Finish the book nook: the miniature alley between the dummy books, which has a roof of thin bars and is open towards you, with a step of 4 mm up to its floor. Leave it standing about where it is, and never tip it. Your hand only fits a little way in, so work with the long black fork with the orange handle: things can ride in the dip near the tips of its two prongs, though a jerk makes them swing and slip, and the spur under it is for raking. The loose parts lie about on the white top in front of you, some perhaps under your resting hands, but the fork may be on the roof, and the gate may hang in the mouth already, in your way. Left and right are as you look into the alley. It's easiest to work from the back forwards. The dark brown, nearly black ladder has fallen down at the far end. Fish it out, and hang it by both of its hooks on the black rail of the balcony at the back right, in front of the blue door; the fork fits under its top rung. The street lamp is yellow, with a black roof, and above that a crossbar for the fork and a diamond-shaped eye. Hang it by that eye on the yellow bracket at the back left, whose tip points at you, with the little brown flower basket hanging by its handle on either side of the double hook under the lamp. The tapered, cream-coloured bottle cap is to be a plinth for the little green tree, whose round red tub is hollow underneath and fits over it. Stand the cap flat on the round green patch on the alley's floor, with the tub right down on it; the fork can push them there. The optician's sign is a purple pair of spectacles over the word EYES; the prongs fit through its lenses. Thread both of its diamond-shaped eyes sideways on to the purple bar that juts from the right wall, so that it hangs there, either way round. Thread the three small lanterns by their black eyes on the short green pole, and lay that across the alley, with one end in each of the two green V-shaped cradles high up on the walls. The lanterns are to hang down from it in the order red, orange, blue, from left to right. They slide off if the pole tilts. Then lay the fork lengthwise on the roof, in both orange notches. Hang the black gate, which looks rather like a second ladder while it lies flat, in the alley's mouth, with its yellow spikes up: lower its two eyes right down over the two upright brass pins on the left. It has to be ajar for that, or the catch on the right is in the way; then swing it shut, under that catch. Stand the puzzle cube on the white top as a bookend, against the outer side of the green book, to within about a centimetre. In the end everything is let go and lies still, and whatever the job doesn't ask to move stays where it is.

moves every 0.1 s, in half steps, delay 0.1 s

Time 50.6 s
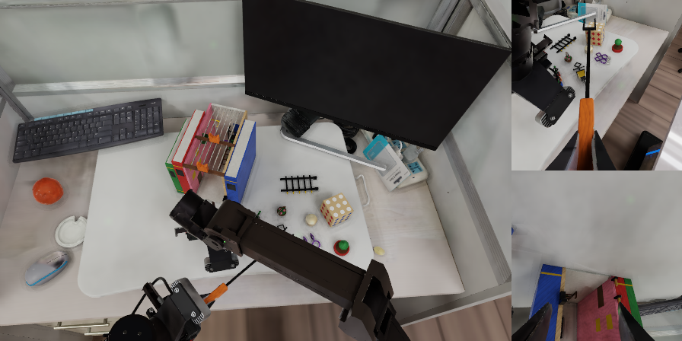C561 R474696326486587547402495480057 L479670277564551558567500426014

R508530494501498493500
R504506500
R504496500
R504496500
R506496499
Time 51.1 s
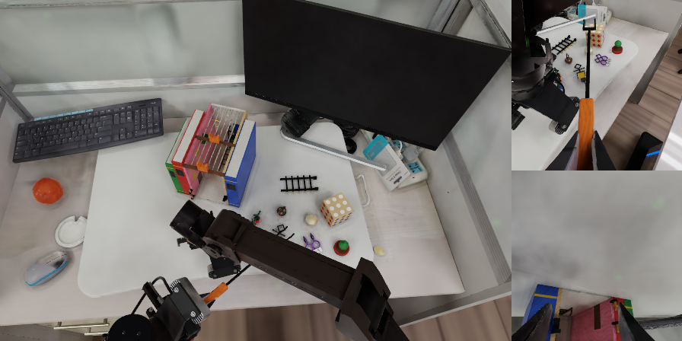C561 R474702325488588546403498477057 L479669277564551558567500426014

R506496499
R504498498
R504498498
hold
hold
